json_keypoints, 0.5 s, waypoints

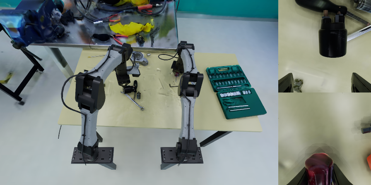R 527 -276 19, 5 -2 -100, -39 -92 0, 25. L 401 86 116, 6 3 -100, -96 -27 -6, 70. Camera -119 -14 845, 51 0 -86, 0 -100 -1
{"right": {"points": [520.5, -273.5, 139.1, 535.4, -254.9, 19.3, 517.9, -296.5, 19.2]}, "left": {"points": [394.7, 82.5, 235.8, 358.4, 73.7, 113.3, 444.4, 97.8, 118.7]}}

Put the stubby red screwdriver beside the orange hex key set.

{"right": {"points": [520.7, -275.9, 134.8, 529.6, -267.5, 15.0, 522.3, -286.0, 14.8]}, "left": {"points": [395.3, 59.8, 161.0, 348.4, 51.8, 41.6, 438.4, 71.1, 40.4]}}
